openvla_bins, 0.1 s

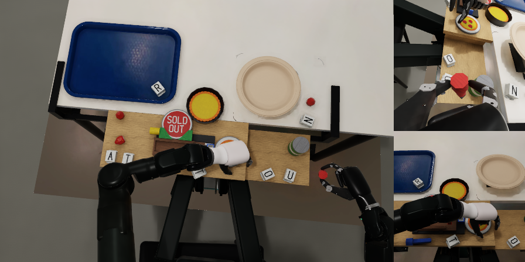R 398 138 1109, -69 -9 72, 7 -100 -5, 25, tips 0 101 182, 1 141 180, -8 100 123, -30 101 120, -51 110 120. L 138 132 1181, 22 61 76, 91 -41 6, 55, tips 13 99 186, 12 167 185, 14 106 127, 37 110 123, 59 116 121. Camera 1233, 0 -22 -98

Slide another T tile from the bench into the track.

128 128 128 128 128 128 34 128 128 128 128 128 128 128 128 128 128 128 128 128 128 128 116 128 126 128 128 128 214 128 128 128 128 128 128 128 128 128 128 128 128 128 128 128
